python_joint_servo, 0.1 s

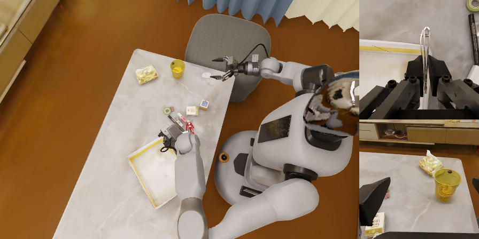R joints -112 66 58 125 32 -6 -16, 381 -352 264, 95 14 -28, 14 -99 -1, 98. L joints -27 -54 86 -106 -111 27 -41, 510 63 168, 45 -20 -87, -56 -82 -10, 10. Camera 361 324 1360, 8 -30 -95, -96 -29 1
right.servo_j([-1.961, 1.150, 1.008, 2.180, 0.554, -0.106, -0.272])
right.gripper.move(0.098)
left.servo_j([-0.476, -0.936, 1.508, -1.856, -1.940, 0.463, -0.711])
left.gripper.move(0.010)

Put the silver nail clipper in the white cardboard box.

left.servo_j([-0.501, -0.848, 1.545, -1.882, -1.867, 0.476, -0.628])
left.gripper.move(0.000)
